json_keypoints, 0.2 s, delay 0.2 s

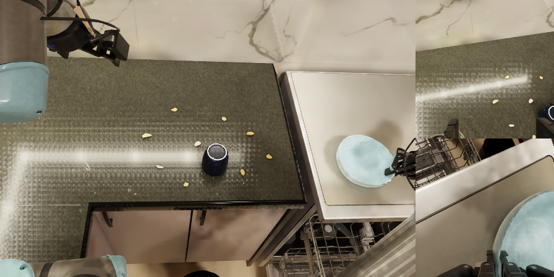R 616 -453 40, 5 36 -93, 14 92 36, 8. L 381 292 425, 47 8 -88, 17 -99 0, 88. Camera -3 0 849, 56 9 -82, 29 -95 9
{"right": {"points": [610.8, -495.6, 151.7, 614.4, -465.7, 34.7, 618.2, -439.5, 44.9]}, "left": {"points": [324.7, 283.3, 531.0, 389.7, 239.3, 425.5, 371.7, 345.3, 425.0]}}

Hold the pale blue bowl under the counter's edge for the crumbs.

{"right": {"points": [537.7, -419.9, 192.5, 541.8, -386.4, 76.9, 544.6, -367.5, 84.3]}}
